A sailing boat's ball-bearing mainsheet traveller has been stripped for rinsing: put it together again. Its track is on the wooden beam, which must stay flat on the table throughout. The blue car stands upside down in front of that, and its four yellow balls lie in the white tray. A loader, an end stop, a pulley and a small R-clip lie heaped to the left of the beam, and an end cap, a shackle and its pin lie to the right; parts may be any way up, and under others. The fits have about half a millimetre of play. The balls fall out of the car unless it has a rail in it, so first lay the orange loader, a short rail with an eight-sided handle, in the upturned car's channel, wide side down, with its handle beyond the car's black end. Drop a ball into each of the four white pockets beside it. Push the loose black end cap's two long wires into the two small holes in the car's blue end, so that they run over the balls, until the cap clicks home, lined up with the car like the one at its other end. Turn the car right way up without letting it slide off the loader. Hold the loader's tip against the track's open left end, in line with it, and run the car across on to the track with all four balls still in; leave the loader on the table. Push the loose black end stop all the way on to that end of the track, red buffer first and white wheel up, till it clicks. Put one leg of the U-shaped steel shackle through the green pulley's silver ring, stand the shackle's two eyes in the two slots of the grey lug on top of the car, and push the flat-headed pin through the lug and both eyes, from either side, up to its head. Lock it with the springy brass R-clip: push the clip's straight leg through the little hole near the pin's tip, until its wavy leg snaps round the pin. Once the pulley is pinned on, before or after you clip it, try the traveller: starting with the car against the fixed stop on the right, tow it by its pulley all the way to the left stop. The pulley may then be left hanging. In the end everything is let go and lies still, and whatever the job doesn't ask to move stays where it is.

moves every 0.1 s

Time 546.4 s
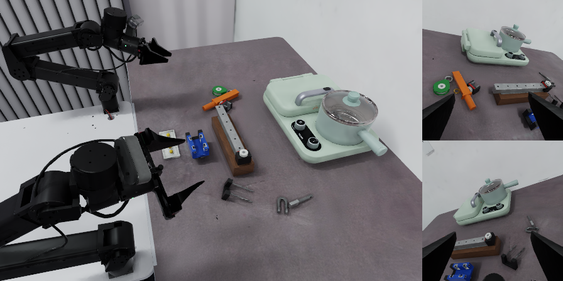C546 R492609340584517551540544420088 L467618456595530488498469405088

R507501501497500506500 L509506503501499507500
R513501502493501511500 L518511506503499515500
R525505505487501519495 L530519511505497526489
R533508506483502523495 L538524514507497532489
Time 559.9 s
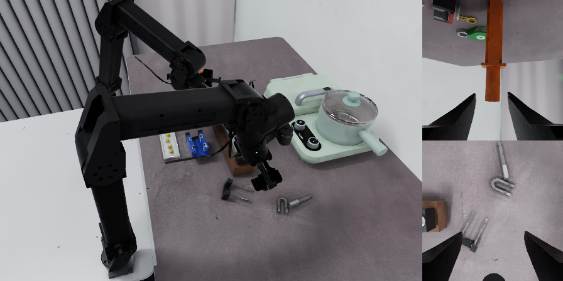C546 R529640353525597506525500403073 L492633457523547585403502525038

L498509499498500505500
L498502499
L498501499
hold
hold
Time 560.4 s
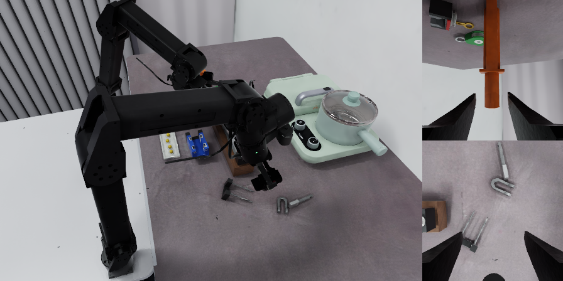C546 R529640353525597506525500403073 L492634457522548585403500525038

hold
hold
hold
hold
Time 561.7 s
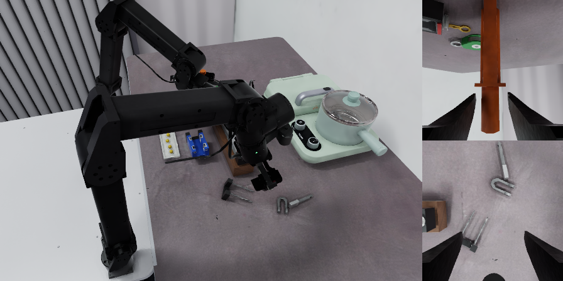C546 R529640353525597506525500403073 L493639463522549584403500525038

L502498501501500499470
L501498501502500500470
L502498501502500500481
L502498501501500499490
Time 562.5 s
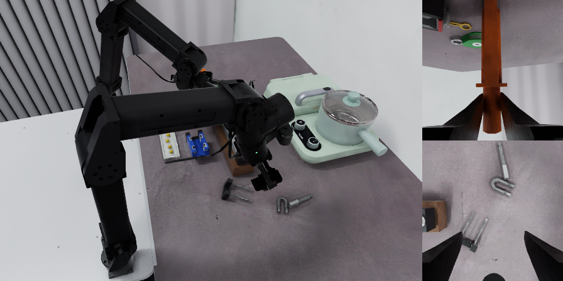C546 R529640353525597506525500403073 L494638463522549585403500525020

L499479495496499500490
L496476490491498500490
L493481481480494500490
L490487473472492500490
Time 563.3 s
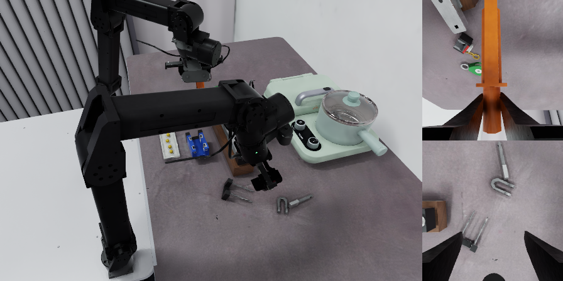C546 R529640353525597506525500403073 L490628447511588546401511503020

L490512458460488503490
L491516457460487503490
L492522455459487504490
L493526453459487505490
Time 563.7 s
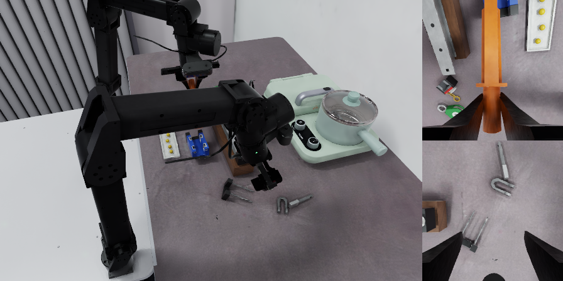C546 R529640353525597506525500403073 L486634436503600509401504485020

L495527453459488505490
L497527453460489504490
L499523460467491503490
L501519468474493501490
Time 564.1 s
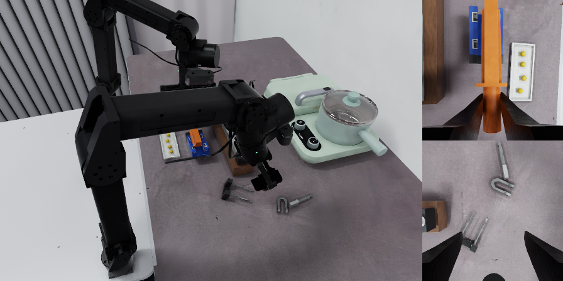C546 R529640353525597506525500403073 L482647422496594465406485470020

L503513479483497500490
L504508486490499499490
L504502490494500499490
L502499492495500499490
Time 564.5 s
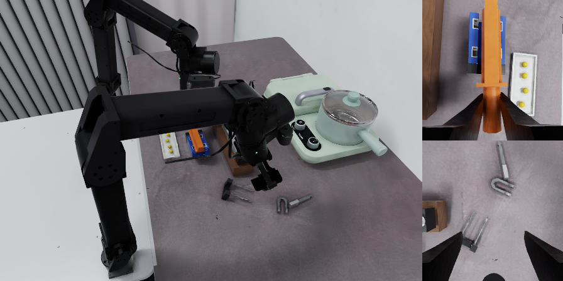C546 R529640353525597506525500403073 L483651420498591459406483469020

L501497492495501499490
L501497492495501499490
L501497493495501499490
L501497493495501499490
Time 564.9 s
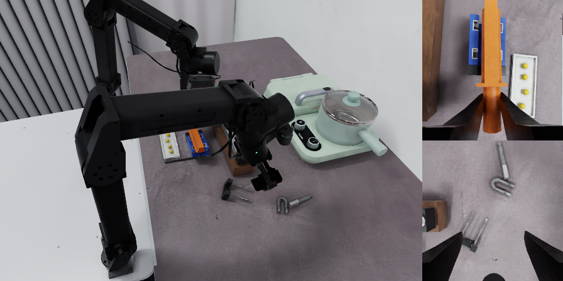C546 R529640353525597506525500403073 L483651419498590457406483469020

L500497494496501499490
L500498496
L500499498
hold
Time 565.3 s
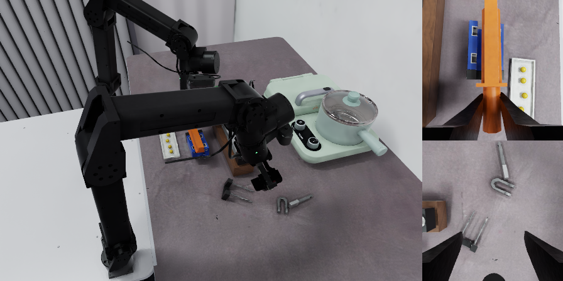C546 R529640353525597506525500403073 L483651418498589455406483470020

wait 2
L501498500
L502497499501501500490
L503497499502502500490
L504499500
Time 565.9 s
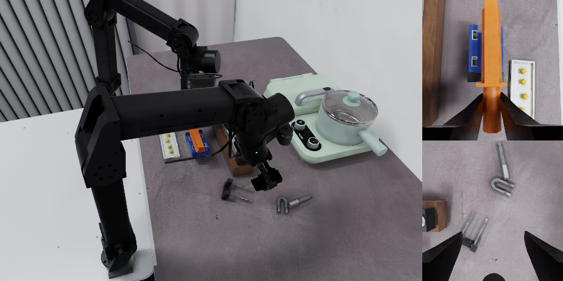C546 R529640353525597506525500403073 L484650417498589455406483471020

L502504502
L501507502
L501508502
L502508503
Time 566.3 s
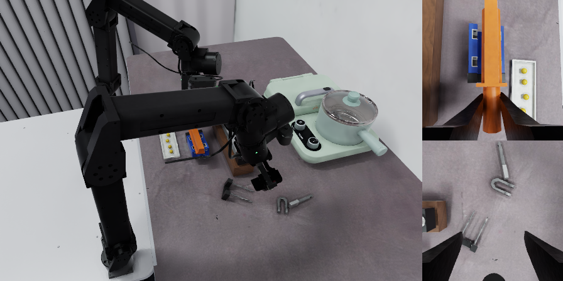C546 R529640353525597506525500403073 L484651417497589455406483472020

L503507504
L503506504
L502505504
L501507503
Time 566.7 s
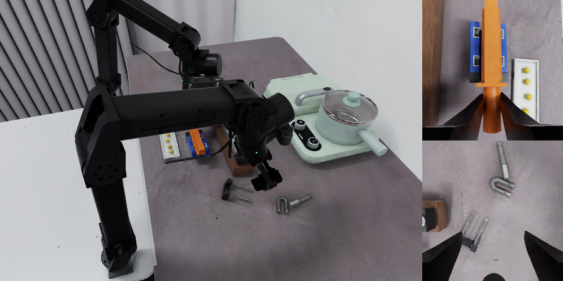C546 R529640353525597506525500403073 L485653418497589455405483472020

L501508503
L501509502
L500509501502499499490
L499510502503499497490
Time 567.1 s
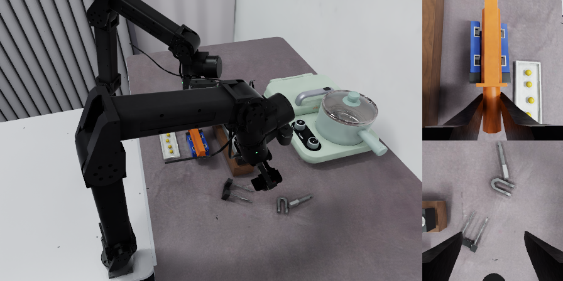C546 R529640353525597506525500403073 L485654417499588453405484473020

L499511505504499496490
L500512505504499495490
L501512505503499495490
L501511503503499495490
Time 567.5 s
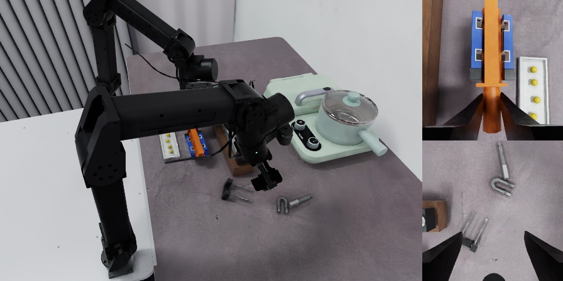C546 R529640353525597506525500403073 L484658417504589454404490473020

L502507501501499493490
L502506501501499493490
L502506501501499494490
L502505501501499495490
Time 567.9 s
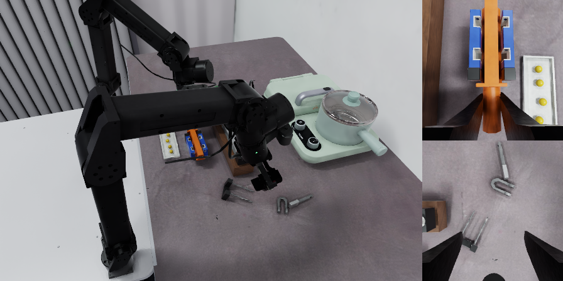C546 R529640353525597506525500403073 L484660417510588454404497473020

L503504501501498496490
L503503502501498497490
L502502502
L502501503
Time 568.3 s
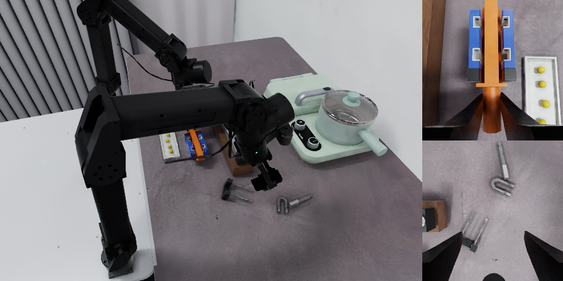C546 R529640353525597506525500403073 L484661417513587453404500473020

L502501503
L502501503
L502501502
L502501502
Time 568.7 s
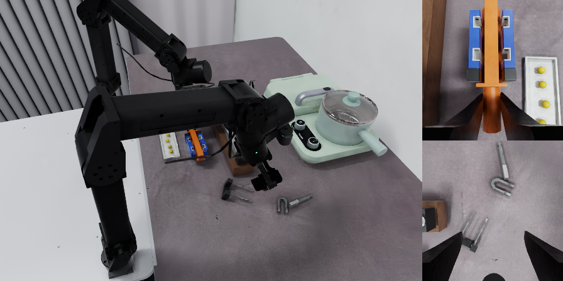C546 R529640353525597506525500403073 L484660417513588454404500472020

L502501502
L501501502
L501501502
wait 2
L501501501501500500514
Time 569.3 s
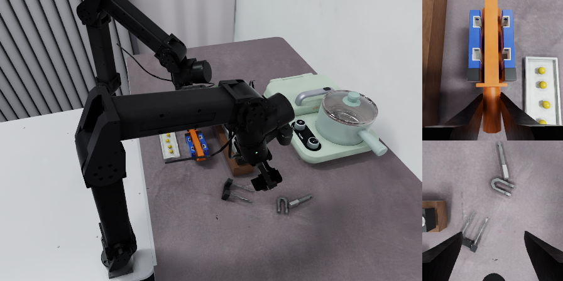C546 R529640353525597506525500403073 L484661417514588455404501472021

L500501501501500500514
L500493501499501500511
L498485501
L493478502500501501500
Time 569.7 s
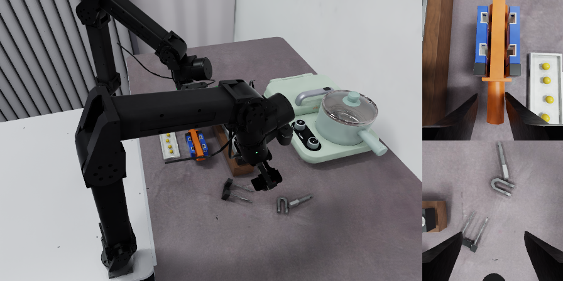C546 R529640353525597506525500403073 L485658419515589457404502471032

L487476501502502503500
L471485501511501506491
L458495502520501508491
L453513503523500510494
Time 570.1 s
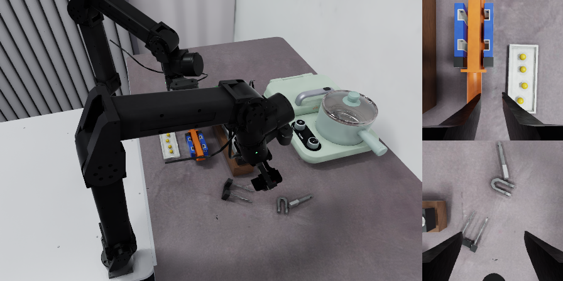C546 R529640353525597506525500403073 L475653420510596472404502473025

L457526505522499509500
L467529505518498507500
L475524503513498505500
L487513501506498503500
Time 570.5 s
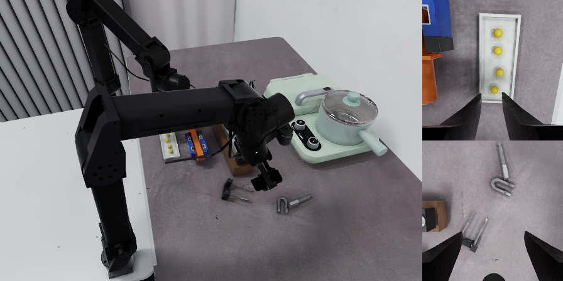C546 R529640353525597506525500403073 L464662421503600494404501472024

L494505500
L498500499
L497500499
L497500499
L497500499
L498500499
L498500499
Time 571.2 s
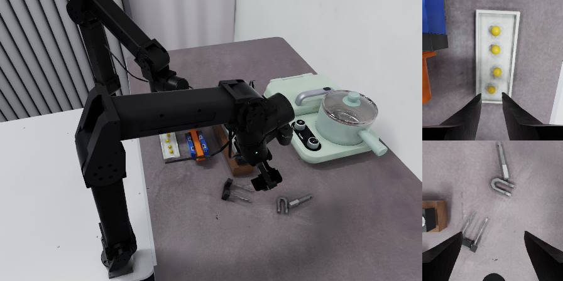C546 R529640353525597506525500403073 L464663421502600494404501471024

hold
hold
hold
hold
L501509502
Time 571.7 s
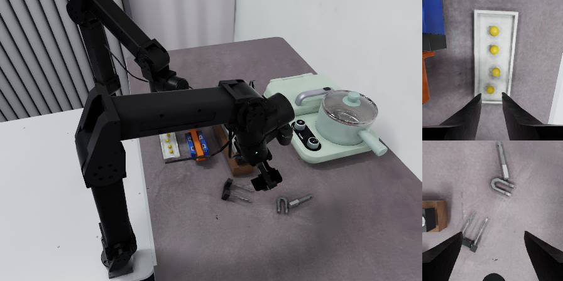C546 R529640353525597506525500403073 L463663421502600494404500471024

L502517504
L503519503
L503514500
L503507498
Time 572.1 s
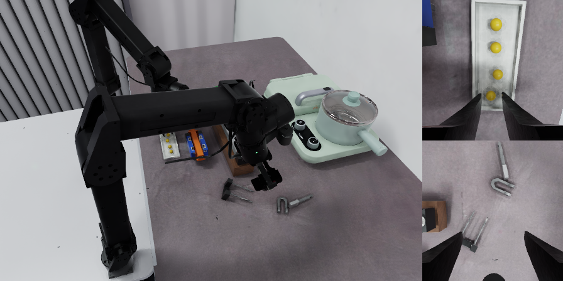C546 R529640353525597506525500403073 L463669422501600494404500471024

L502503499
L502501499500501500482
L501501500500501500482
L501500500500501500491
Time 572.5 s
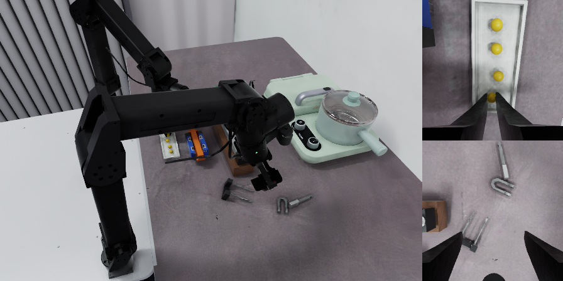C546 R529640353525597506525500403073 L464669422501600494404499471010

hold
hold
hold
L501490499500500500504
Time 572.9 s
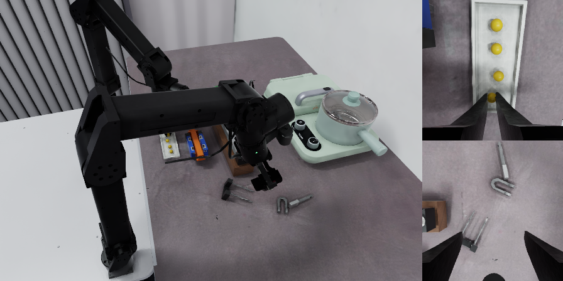C546 R529640353525597506525500403073 L464669422501600494404499472010

L501480499
L510471494
L518467490
L530470484
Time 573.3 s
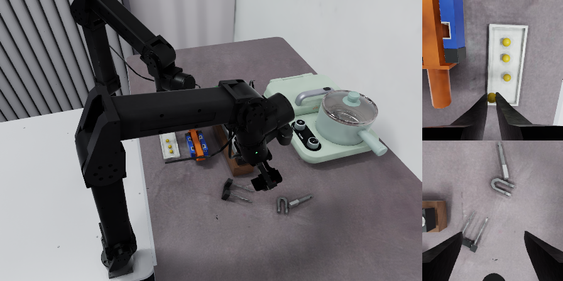C546 R529640353525597506525500403073 L470658418503600493404501472010

L536474481
L540486478
L541495478
L534503482
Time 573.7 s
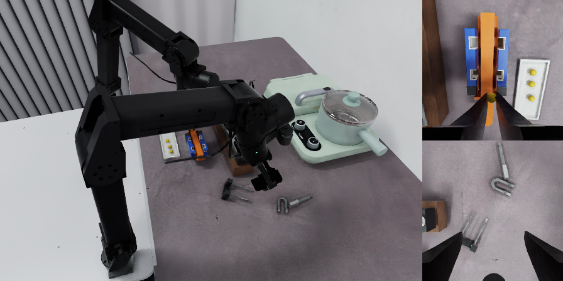C546 R529640353525597506525500403073 L485652410502600494404500471010

L527505486
L513503493
L503502498
hold
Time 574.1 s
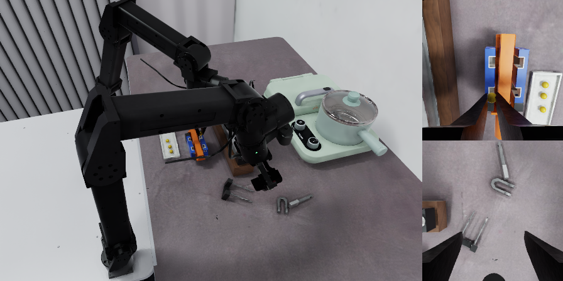C546 R529640353525597506525500403073 L492653407502600494404500471010

hold
hold
hold
L499505498
L498508496499500500500
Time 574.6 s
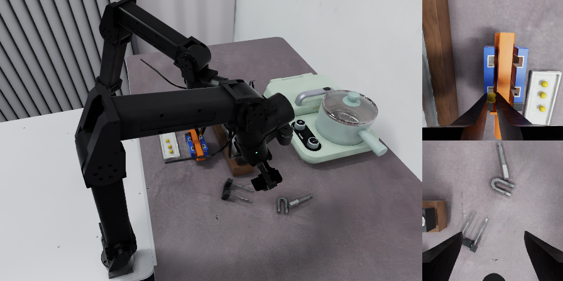C546 R529640353525597506525500403073 L491654407501600494404499472010

L499507497
L499504498
L500501499500500499514
L500501500500500500509
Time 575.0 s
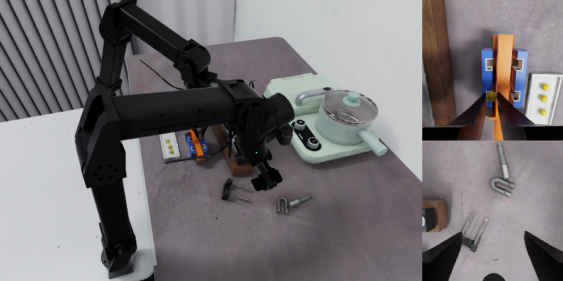C546 R529640353525597506525500403073 L491655406501600494404499472017

L500501500500500500505
hold
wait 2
L498493501
L497485501
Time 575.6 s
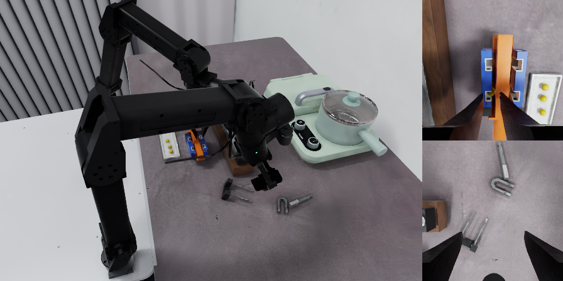C546 R529640353525597506525500403073 L491654406501600494404499472020

L483482506500500499504
L469483510
L458497513
L455510515501501500500
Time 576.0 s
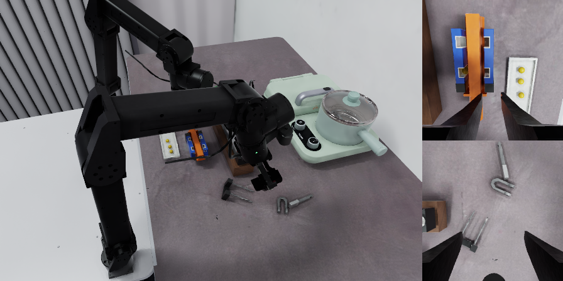C546 R529640353525597506525500403073 L478651410501600494404499473022

L459521514
L465525512
L477525508
L486522505
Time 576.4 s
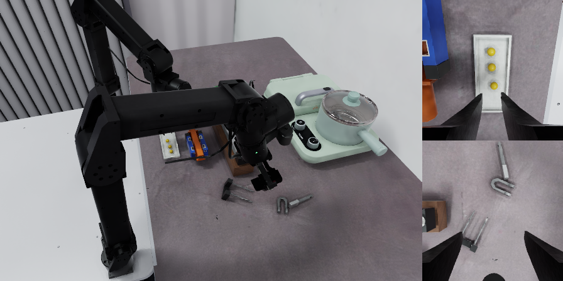C546 R529640353525597506525500403073 L464661415499600494403498474022

L496512501
L501503500
L503498500
L502498501
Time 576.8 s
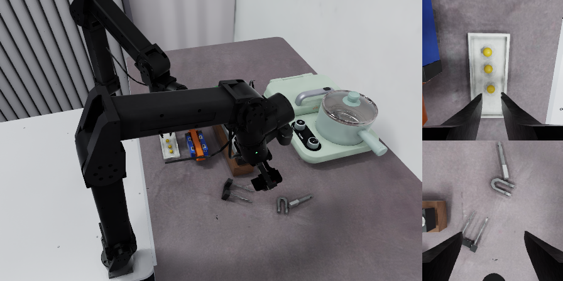C546 R529640353525597506525500403073 L464663415501600493403499474022

L502499501
L502499502
L501499501
hold
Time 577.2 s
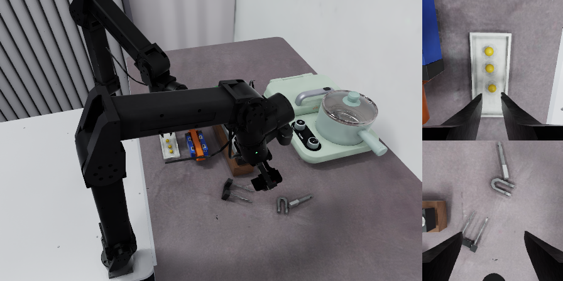C546 R529640353525597506525500403073 L464663415502600494404500473022

hold
hold
L500509500
L499518500500501500500
L500520500
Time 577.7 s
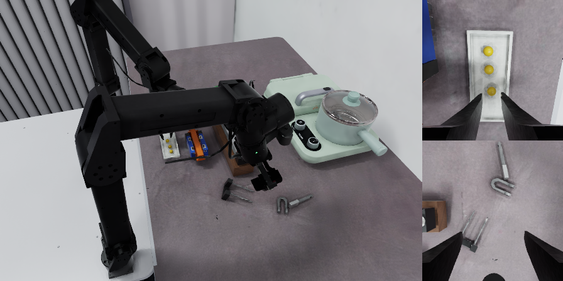C546 R529640353525597506525500403073 L464666415501600494404500473022

L501515499
L501508498
L501503499
L500501500500501500484
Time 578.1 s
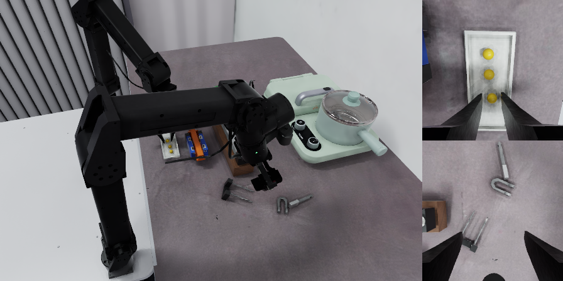C546 R529640353525597506525500403073 L464669415502600494404500473019

L500501500501501500484
L500501500501501500491
hold
hold
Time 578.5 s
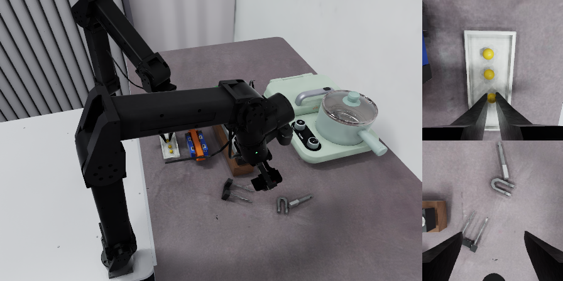C546 R529640353525597506525500403073 L464669415502600494403500474010

hold
L500490500500500500504
L501479499
L512465494
L523458490
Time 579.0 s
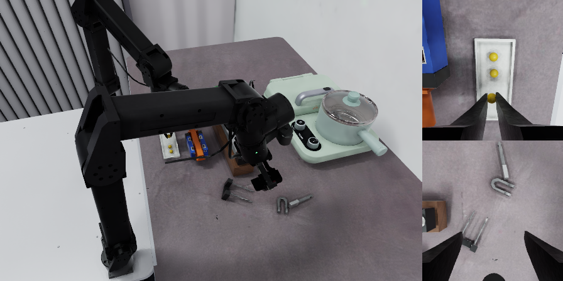C546 R529640353525597506525500403073 L467660413503600494403501474010

L534466484
L540477482
L535492483
L528500487
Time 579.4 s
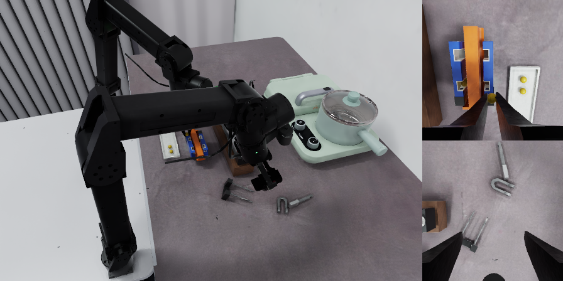C546 R529640353525597506525500403073 L482653405503600494403502474010

L514503494
L504501499
hold
L500498500
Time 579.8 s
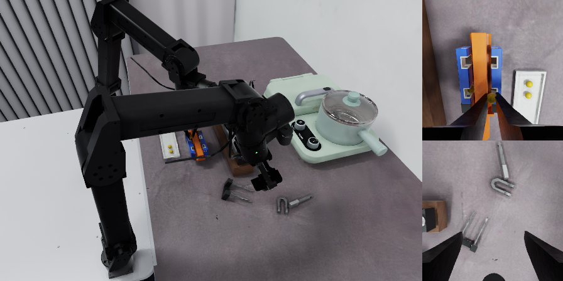C546 R529640353525597506525500403073 L484654405502600495403500474010

L500498499
hold
hold
hold
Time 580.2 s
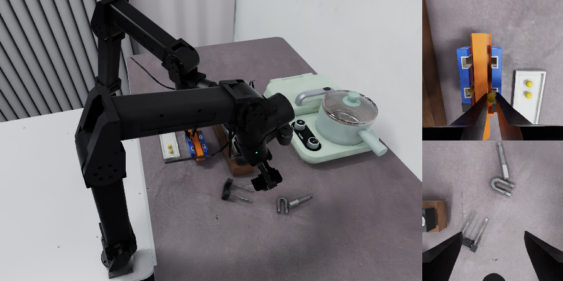C546 R529640353525597506525500403073 L484654405502600495403500474010

hold
L500503499
L500506499499500501500
L500506499
L499504500
L499502500499500500514
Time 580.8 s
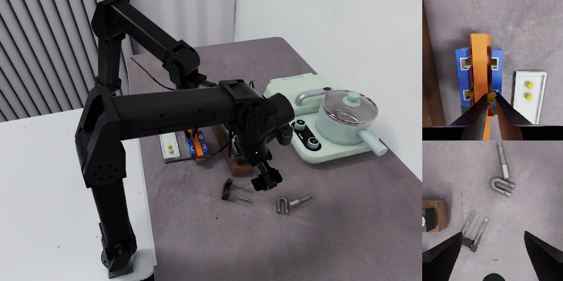C546 R529640353525597506525500403073 L484655405501600494403500474012

L499502500499500500509
L500501499499500500505
hold
hold
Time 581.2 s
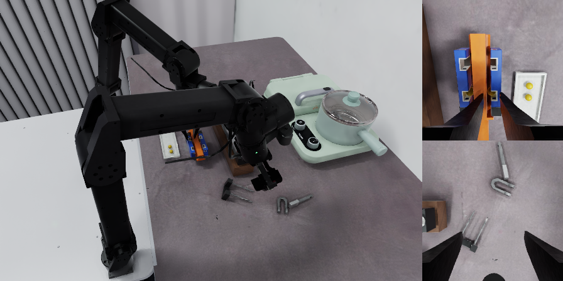C546 R529640353525597506525500403073 L484655404501600494403499474020

hold
L490492502
L480485503
L469494505501500500504
L463510506
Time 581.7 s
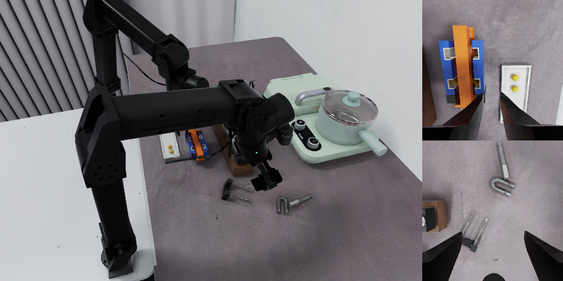C546 R529640353525597506525500403073 L476653406501600493403499475021

L465528507
L471534506
L486523503
L498508500
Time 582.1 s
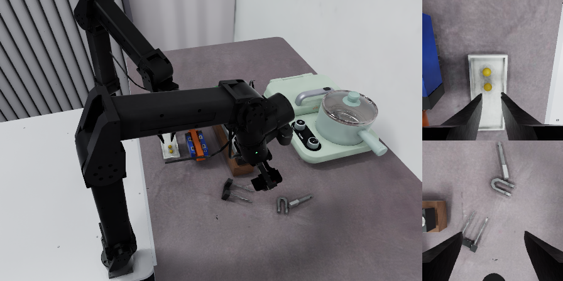C546 R529640353525597506525500403073 L466663408500600494403498475022

L505499499499499497500
L502500501
hold
hold
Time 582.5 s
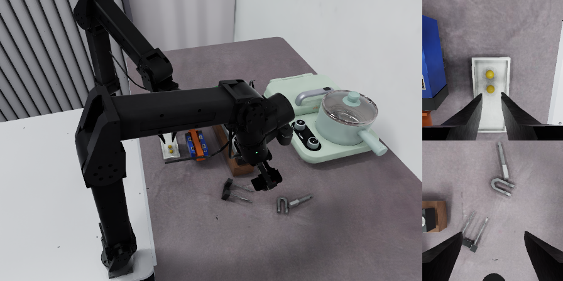C546 R529640353525597506525500403073 L466662408501600493403500475022

hold
hold
hold
L501509501
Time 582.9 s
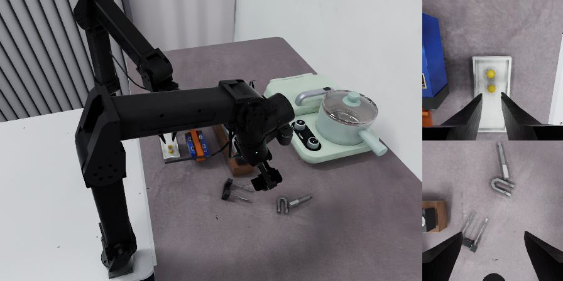C546 R529640353525597506525500403073 L466663408502600494403500475022

L501518502501499500500
L501519501
L502515500
L502508499
